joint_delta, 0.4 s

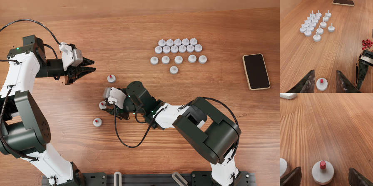R joints 47 119 51 35 -26 -16, 284 151 48, 22 86 -46, 97 -24 0, 56. L joints 15 113 81 -62 67 93, 378 189 176, 22 -89 -41, -97 -24 1, 26. Camera 27 9 911, 32 2 -95, -1 -100 -3

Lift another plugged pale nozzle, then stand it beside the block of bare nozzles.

R517600531562514511497 L500503498498501502499
